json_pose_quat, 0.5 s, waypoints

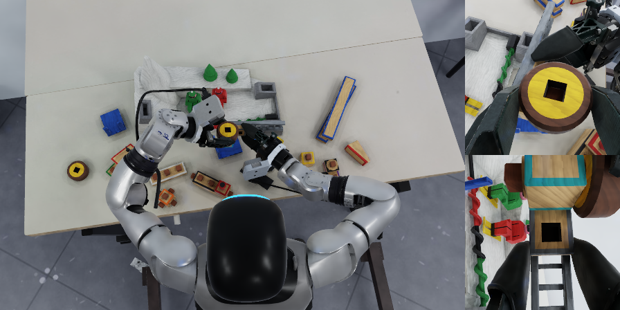R 319 -7 115, 70 71 -7, 19 -10 98, 31. L 302 35 154, 11 -78 -62, -95 -27 17, 51. Camera -32 36 1013, 31 -1 -95, -4 -100 0
{"right": {"position": [0.319, -0.007, 0.115], "rotation": [0.190, 0.344, 0.643, 0.657], "gripper": 0.031}, "left": {"position": [0.302, 0.035, 0.154], "rotation": [0.320, 0.740, -0.512, 0.296], "gripper": 0.051}}

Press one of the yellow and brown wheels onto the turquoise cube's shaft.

{"right": {"position": [0.319, -0.005, 0.117], "rotation": [0.188, 0.341, 0.642, 0.661], "gripper": 0.017}, "left": {"position": [0.301, 0.036, 0.161], "rotation": [0.304, 0.744, -0.512, 0.304], "gripper": 0.038}}
